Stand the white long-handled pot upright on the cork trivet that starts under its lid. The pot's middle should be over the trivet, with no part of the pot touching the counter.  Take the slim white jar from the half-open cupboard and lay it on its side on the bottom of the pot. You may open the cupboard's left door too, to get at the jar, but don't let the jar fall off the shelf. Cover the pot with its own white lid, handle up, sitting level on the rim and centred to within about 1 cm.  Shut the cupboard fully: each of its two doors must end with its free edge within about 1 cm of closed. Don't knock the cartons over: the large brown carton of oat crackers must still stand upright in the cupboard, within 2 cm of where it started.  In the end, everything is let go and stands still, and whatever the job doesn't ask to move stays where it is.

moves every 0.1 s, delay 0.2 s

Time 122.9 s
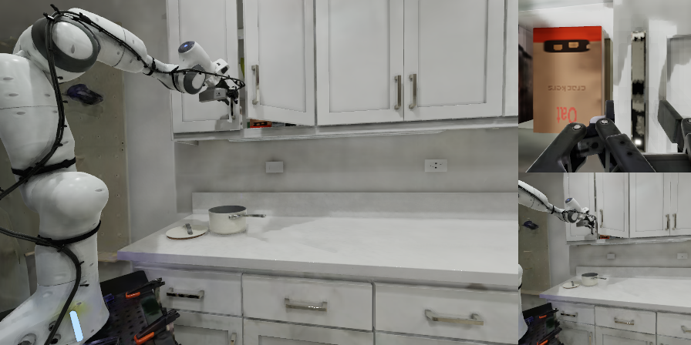C502 R466420521536534587408500538043e382432373

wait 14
R499502499500500500460
R499502499500500500460
R499502499500500500461
R499501499500500500470
R500500500500500500480
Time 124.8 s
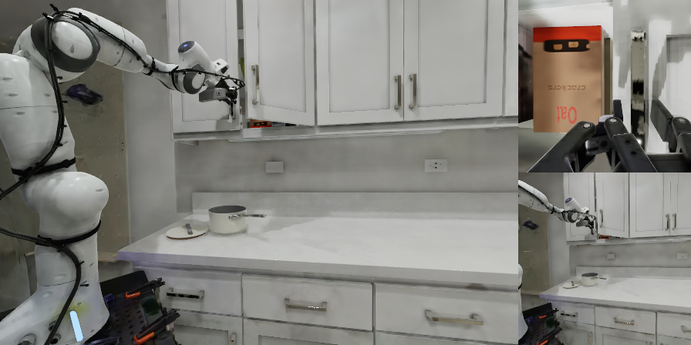C502 R465420521536534587408500538025e382432373

R500500500500500500487
R500500500500500500487
R500500500500500500487
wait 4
R495500486500501500490
R490500472500502500490
R487500463500503500490
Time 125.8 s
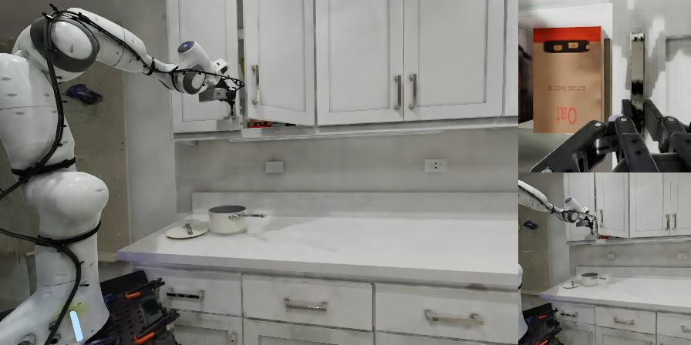C502 R465420520536535587408500538014e381432372

R482500455500504500490
R478500451500505500490
R476500449500506500490
R479500458500505500490
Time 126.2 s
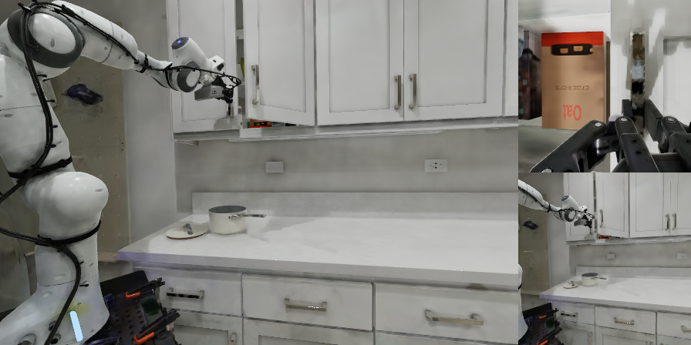C502 R463420512537534587408500539014e377433365

R477500460499506501490
R475500460499506501490
R472500458499507501490
R476500465499506501490
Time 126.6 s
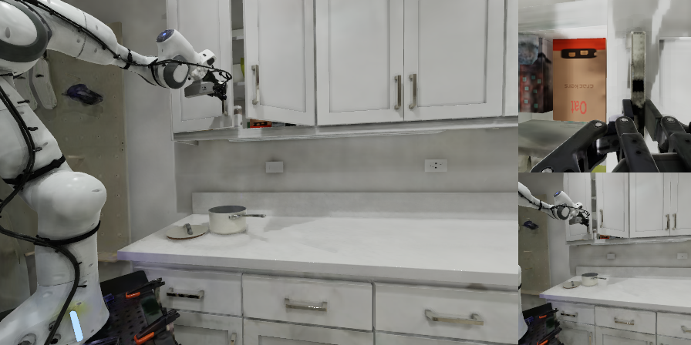C502 R457420500539533586409500542013e369436354

R472500465498506501490
R469500464498506501490
R466500462498506501490
R470500468498506501490
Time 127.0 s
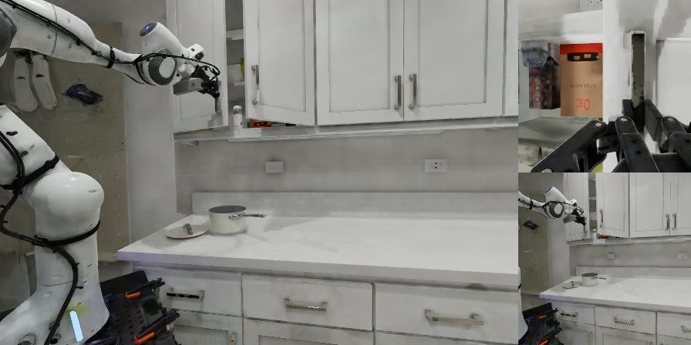C502 R451420490542533584411500545013e361440346

R467500469499506500490
R465500469499507500490
R461500468499507500490
R467500474498506501490
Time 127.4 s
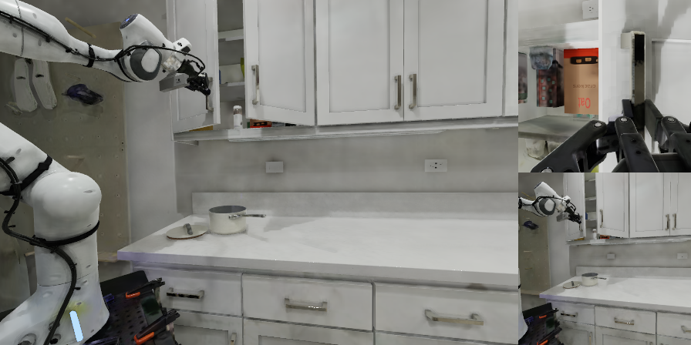C502 R443420480545533583412500548014e352446339

R464500475498506501490
R462500476499507501490
R459500475499508500490
R465500480499507500490
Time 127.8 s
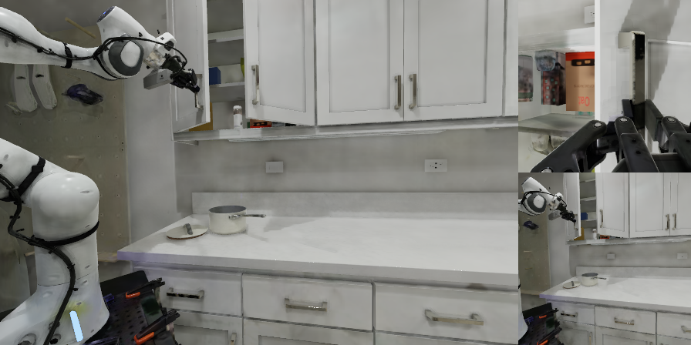C502 R433420472547533582413500550014e344454334

R462500481499507500490
R459500482499507500490
R456500482499508501490
R463500486499507500490
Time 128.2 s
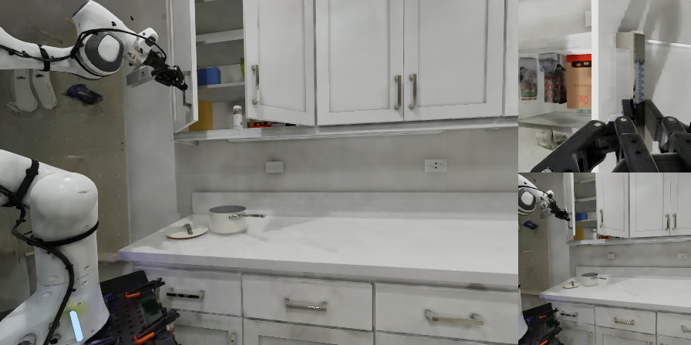C502 R423420465550533580415500553014e336462330

R461500488499508500490
R459500489499508500490
R456500489499508501490
R464500492499508501490
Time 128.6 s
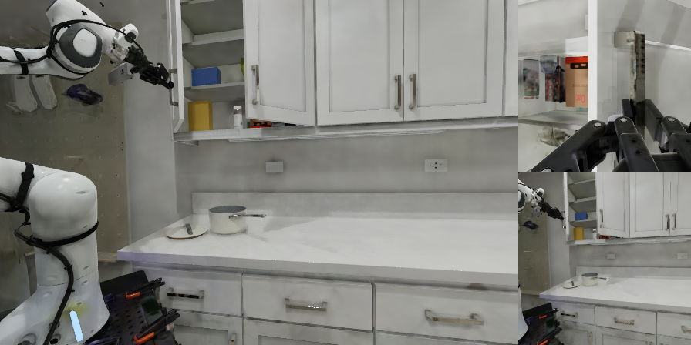C502 R411420460552533579417500555014e330471327

R461500494499508501490
R460500496499508501490
R456500496498509501490
R464500498498509501490
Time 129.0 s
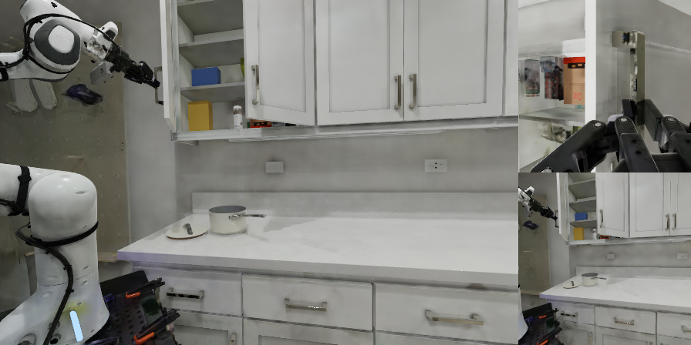C502 R399420456554532577418500557014e325479325

R463500500498509501490
R462500502498509501490
R460500503498509502490
R471500503498508502524
